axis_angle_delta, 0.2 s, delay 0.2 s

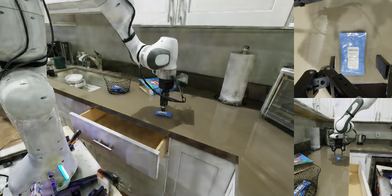R 518 -92 46, 1 -2 -100, -87 -50 0, 68. Camera -19 -499 430, 63 64 -44, 72 -70 2

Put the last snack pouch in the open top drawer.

position: -0.2 0.2 -0.1; rotation: 0.78 0.61 0.12 1.5; gripper: 6.8
